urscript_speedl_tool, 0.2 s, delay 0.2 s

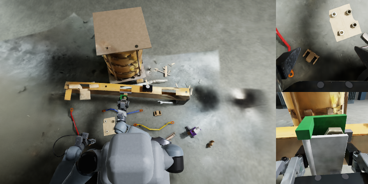R -108 1206 427, 6 23 97, 100 -1 -6, 54. L -402 1312 89, 6 90 43, 99 0 -13, 101. Camera 1546, 1 93 36, 100 -1 0

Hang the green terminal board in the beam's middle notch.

speedl(in_tool([0.003, 0.006, 0.003, 0.01, 0.01, -0.01]), a=5) # right
rq_move(157) # right
speedl(in_tool([0.000, 0.000, 0.000, 0.00, 0.00, 0.00]), a=5) # left
rq_move(0) # left
